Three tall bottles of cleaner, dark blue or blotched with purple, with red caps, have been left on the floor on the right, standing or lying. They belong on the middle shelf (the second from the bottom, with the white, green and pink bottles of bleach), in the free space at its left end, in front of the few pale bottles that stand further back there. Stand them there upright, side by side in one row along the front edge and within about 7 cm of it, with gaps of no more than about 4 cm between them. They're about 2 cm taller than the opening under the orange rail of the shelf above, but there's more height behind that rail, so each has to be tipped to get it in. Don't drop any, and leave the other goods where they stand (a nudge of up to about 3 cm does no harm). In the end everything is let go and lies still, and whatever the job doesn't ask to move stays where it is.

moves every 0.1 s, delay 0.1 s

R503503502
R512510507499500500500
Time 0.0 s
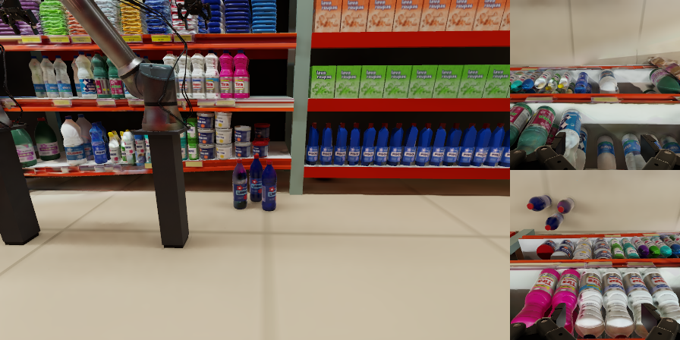C518 R434433587500589546400499502088 L228437590499590544400498503088

R527522516497500500500
R544539525495501500500
R561558533493501499500
R575579539491501499500
R585600541490501499500
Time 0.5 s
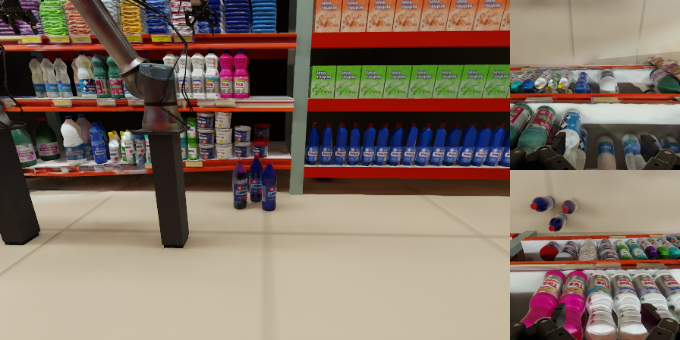C518 R443441592501590543400499503088 L228437590499590544400498503088

R567583531492501499500
R570598528491501500500
R570615524489501500500
R555595517491500500500
R558614513490500500500
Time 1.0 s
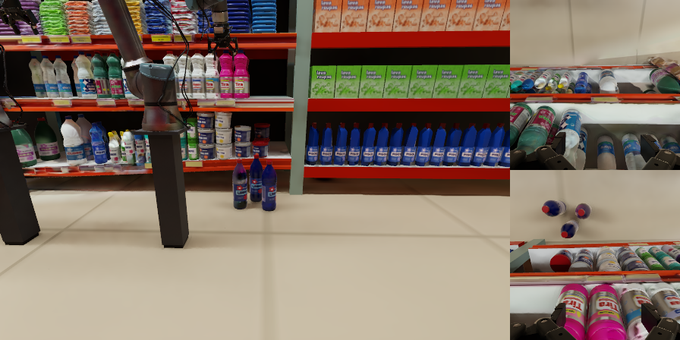C518 R465469603502594534400501504088 L228437590499590544400498503088

R555631506489500500500
R543608503491500500500
R541625495489500500500
R534637486488500500500
R525610486490500500500
